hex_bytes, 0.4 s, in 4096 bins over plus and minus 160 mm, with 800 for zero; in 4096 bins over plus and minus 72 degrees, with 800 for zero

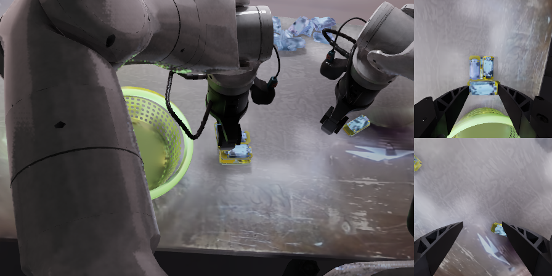R 374 791 509, 0 100 4, 61 -3 79, 76. L 132 775 446, 9 99 -6, 10 -7 -99, 60. Camera 853, 11 87 49, 99 -13 0

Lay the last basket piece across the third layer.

652A5A88F8217D19D02707FD7FB800800800800878
